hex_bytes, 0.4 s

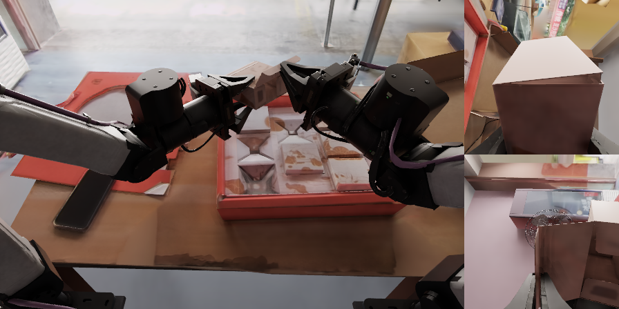R 81 272 443, -63 -16 76, -10 99 12, 3. L 22 334 474, 78 0 63, -10 -99 12, 43. Camera 579, -2 73 69, 100 3 0

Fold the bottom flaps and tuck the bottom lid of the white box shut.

8077D18E8800800800FA48008018057FE7FE5BD958
